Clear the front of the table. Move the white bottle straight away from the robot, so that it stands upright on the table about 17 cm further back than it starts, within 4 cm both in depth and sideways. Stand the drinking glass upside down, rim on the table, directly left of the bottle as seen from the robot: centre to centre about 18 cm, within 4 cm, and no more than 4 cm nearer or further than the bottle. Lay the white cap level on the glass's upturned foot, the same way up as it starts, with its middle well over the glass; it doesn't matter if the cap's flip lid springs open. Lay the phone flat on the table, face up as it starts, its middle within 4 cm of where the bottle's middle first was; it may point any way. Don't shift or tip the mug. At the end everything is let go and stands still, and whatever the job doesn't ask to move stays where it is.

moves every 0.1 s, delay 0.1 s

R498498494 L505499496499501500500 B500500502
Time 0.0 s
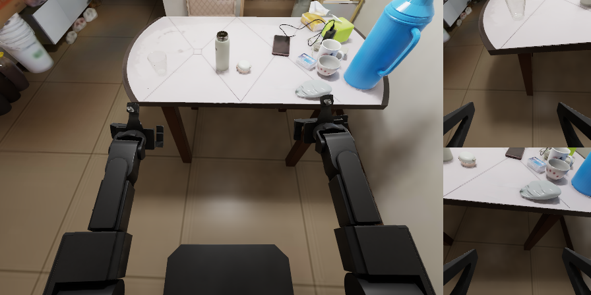C560 R573628352510553584599484498099e579607234 L434632348488555583599516504099e431607231

R497497486500500501500 L509496492498501500500
R493493478500499502500 L517494485496502499500
R489493469 L527493480495504498500
R486491464500499503500 L533491478496504497500
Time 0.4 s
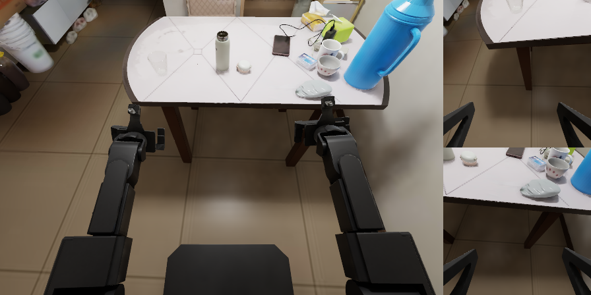C560 R572627347510554584599484499099e579607230 L436633344489560579599515503099e432607229

R485488463500499504500 L534490477496504497500
R487487471501499504500 L528490481496504498500
R488487471501499504500 L527489481496504498500
R487487468500499504500 L527488479496504498500
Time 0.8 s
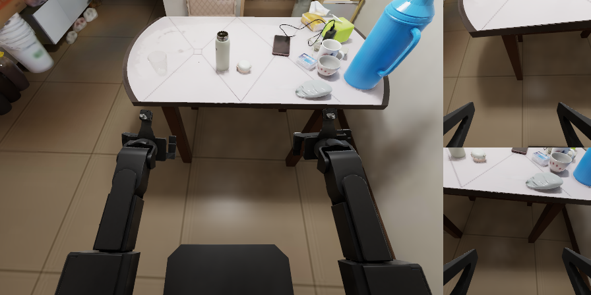C560 R567624335507555583599488500099e577607218 L447632336494567574599511497099e436608223

R486488464500499504500 L532490477496504498500
R485488463500499504500 L533491476495504498500
R485486464500499504500 L533490476495504497500
R484486465501499504500 L530488477496504498500
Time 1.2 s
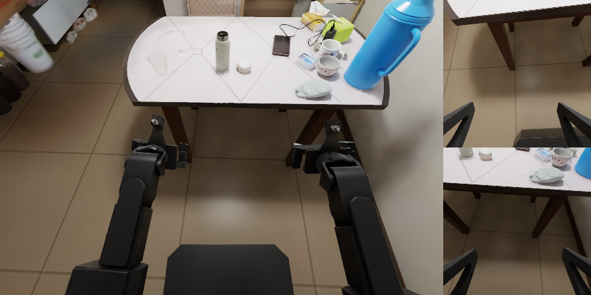C560 R563621324505557582600491500099e575607209 L456631328499573568599508493099e439609219

R483486465501499504500 L530490476495504498500
R484488466500499503500 L528490478495503497500
R486489470500498503500 L526490481497503497500
R492492482 L516492489e500499496
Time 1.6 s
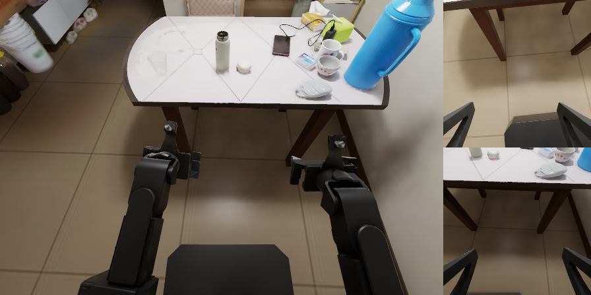C560 R557617310502557582600496500099e572604196 L468629317505579561599503488099e444609215

R494493485 L512493491499502500500e496499499
R492493485500499502500 L511494490498502500500
R491495482 L510493491499502500500
R493496485 L509495490498502500500
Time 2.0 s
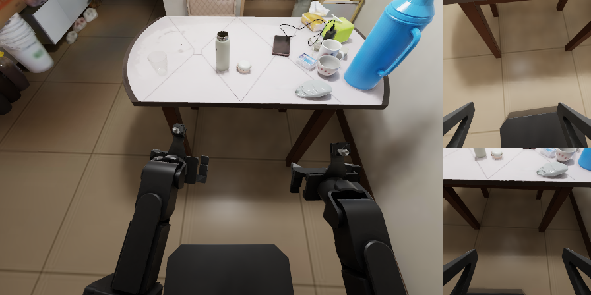C560 R556615305500557582600498501099e571603190 L473628314507581558599502486099e445609214

R495495490 L509495493
R495495491 L509494495e496499501
R495496490500500501500 L508495494500501499500e495499501
R495497489 L508495493
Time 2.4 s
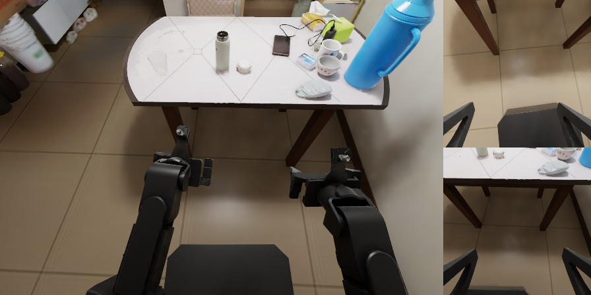C560 R554614301500558582600498501099e570601187 L476627311508582556599500485099e446609213

R495496489 L503495494499501500500
R496496491 L505496494
R497497494e504496495 L503495497
R498498497e505497497 L502496498e495499501
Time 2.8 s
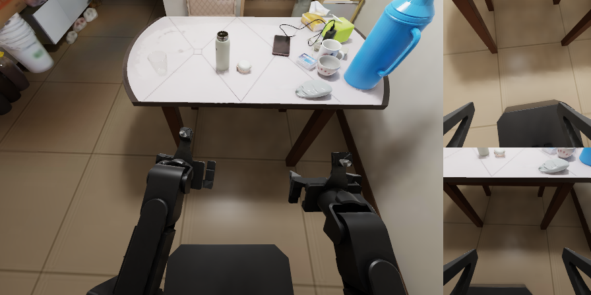C560 R553613299500558581600499500099e569600185 L477627310509583555599500484099e445609213

R497498497 L502496499e495499502
R500498497 L501496499
R500498498 L499496500
R500499498 L499496500
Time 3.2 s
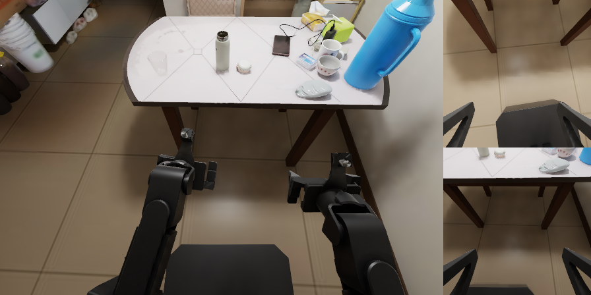C560 R553613298500558582600500500099e569600184 L478627309509583555599500484099e445609213

L499496500
L500498500
hold
hold
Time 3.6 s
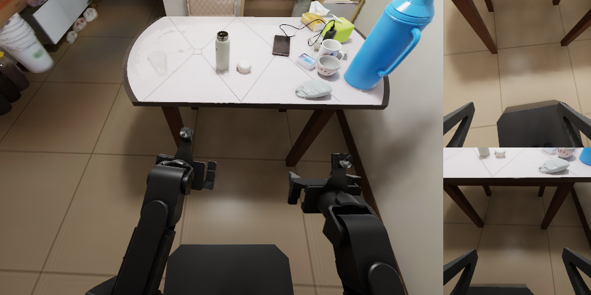C560 R553613298500558582600500501099e570600184 L478626309509583555599500484099e444609213

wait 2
B505500501
B510500503
B515500505
B519500505
B521499505
B521499505
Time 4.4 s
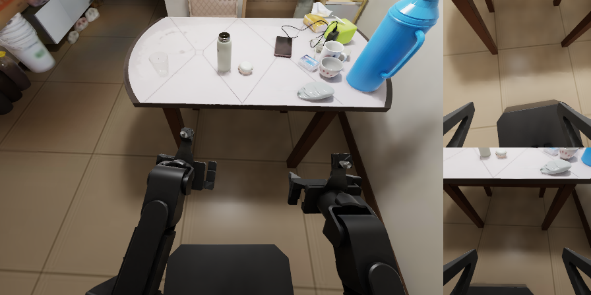C559 R552611300500558582600500501099e569598186 L477625311509583555599500484099e443607215

B521499505
B521499506
B521499506
B520499506
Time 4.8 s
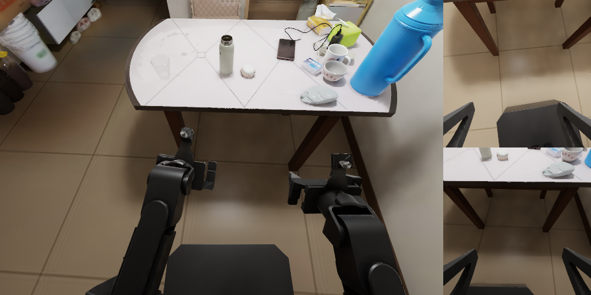C559 R555612297499558582600500501099e573599184 L480625308509583555599500484099e447608212

B520499505
B520499505
B520499505
B521499505
